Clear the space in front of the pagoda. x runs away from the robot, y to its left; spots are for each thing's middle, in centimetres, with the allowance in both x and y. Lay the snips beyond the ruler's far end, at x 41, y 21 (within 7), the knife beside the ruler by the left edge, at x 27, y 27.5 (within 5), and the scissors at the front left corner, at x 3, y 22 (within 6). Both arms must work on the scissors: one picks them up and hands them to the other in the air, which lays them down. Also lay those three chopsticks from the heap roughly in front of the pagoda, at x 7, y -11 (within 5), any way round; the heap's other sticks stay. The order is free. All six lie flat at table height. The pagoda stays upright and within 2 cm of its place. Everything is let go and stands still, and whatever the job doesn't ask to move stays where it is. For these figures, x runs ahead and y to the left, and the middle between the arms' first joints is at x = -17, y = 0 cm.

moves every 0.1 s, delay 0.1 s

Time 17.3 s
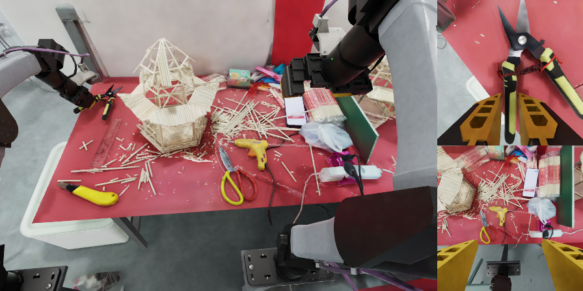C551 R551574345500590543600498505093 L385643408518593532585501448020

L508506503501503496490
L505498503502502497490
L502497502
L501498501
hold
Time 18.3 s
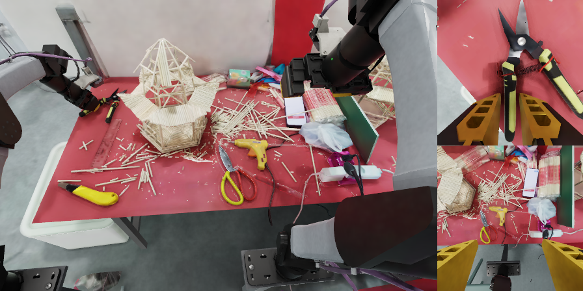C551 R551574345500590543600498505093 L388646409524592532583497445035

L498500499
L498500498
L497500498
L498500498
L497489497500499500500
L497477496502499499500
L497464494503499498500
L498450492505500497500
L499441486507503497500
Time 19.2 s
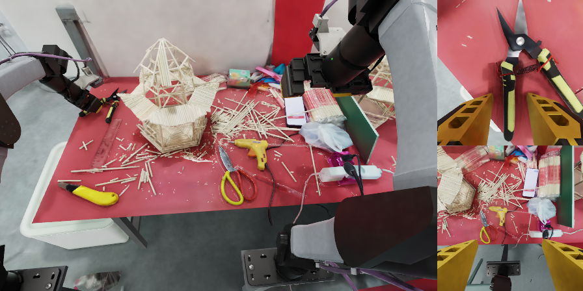C551 R551574345500590543600498505093 L388645409525591532583497445047

L501440476506505496500
L505454466504511497500
L509469462503517499500
L512482459502521500500
L513488459502523501500
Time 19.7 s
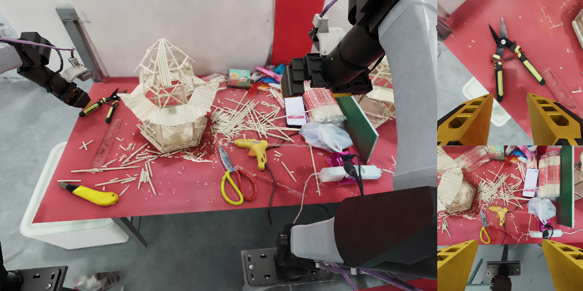C551 R551574345500590543600498505093 L389632398529590531578496438047

L512487459503524501500
L512484460505524501500
L513482460505525500500
L513482459505525500500
L514484458504525500500
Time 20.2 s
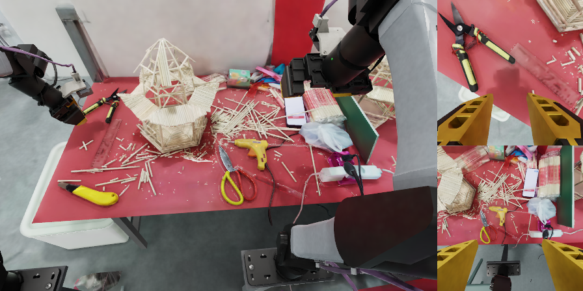C551 R551574345500590543600498505093 L394632379535592519558495418047

L514487455503524500500
L515488453502525500500
L516489451501525500500
L517490450500525500500
L518491447499525500500
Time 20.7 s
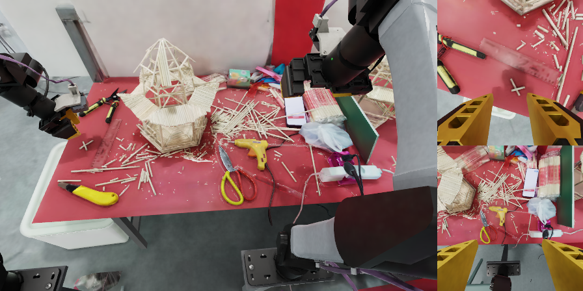C551 R551574345500590543600498505093 L396632366537592513537498407047

L518492446499525500500
L517493445499525501500
L516495446499525501500
L515497445498525501500
L513500445498524502500
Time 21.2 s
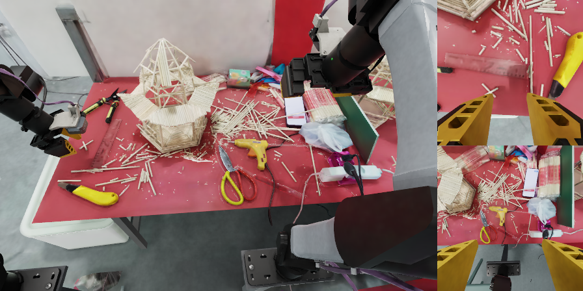C551 R551574345500590543600498505093 L402632349537593503510499401047

L511502446498523503500
L507500458498518503500
L506500463498516503500
L504501466498515502500
L504502464497515502500
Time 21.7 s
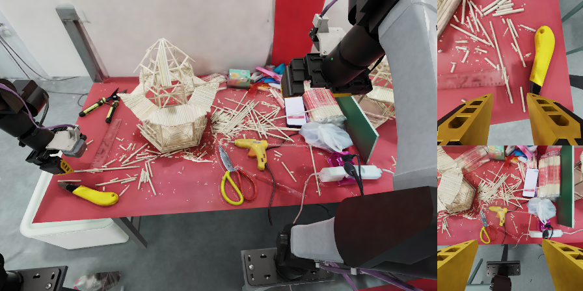C551 R551574345500590543600498505093 L406633335535593496488500401047

L503500470498513502500
L502499474498511502500
L502500475498509502500
L501500476498508502500
L501500478498508502500
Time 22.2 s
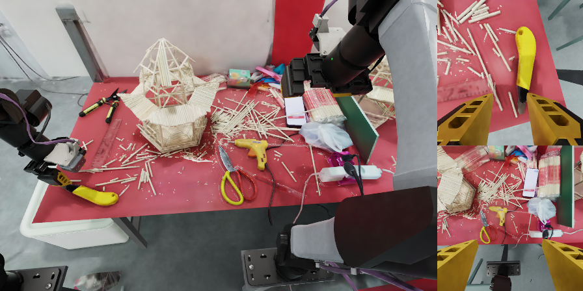C551 R551574345500590543600498505093 L408635328534594491477499403047

L501499481498508502500
L501499482498507502500
L501499481499507502500
L500498483499506502500
L499497487499505502500
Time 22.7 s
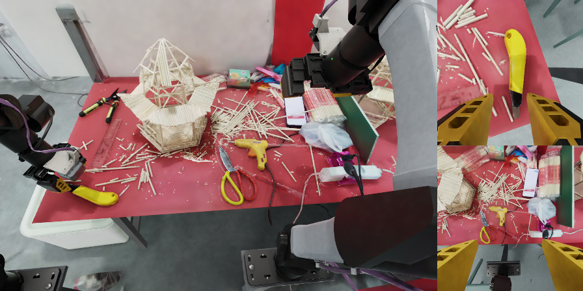C551 R551574345500590543600498505093 L409636324532594489471499404047

L499497490499504501500
L498497490498503501500
L499497490498503501500
L499497490498502501500
L499497490498502501500
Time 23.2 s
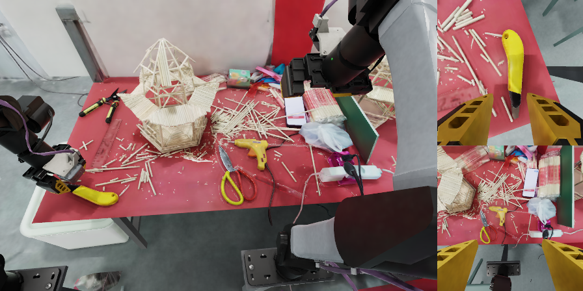C551 R551574345500590543600498505093 L409636323532594489469499405047

L499498490498502501500
L499499491497501501500
L499500493497500501500
L500500496
hold
